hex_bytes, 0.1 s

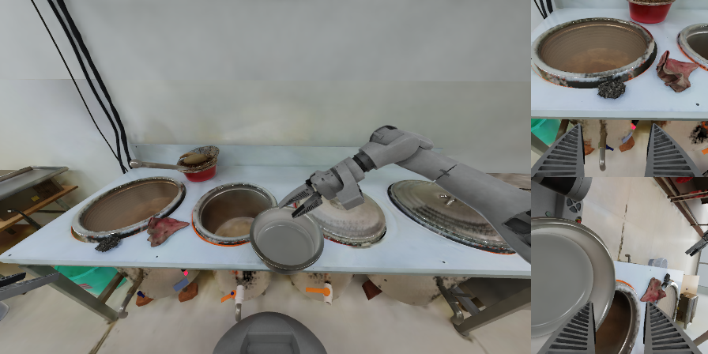R 81 362 359, -74 67 -3, -66 -73 -14, 66. L -656 477 202, 1 69 73, 100 0 -1, 88. Base. Camera 605, 0 55 84, 100 0 0

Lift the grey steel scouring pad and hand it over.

80080080080080080072C8008008008008008004108337E3801
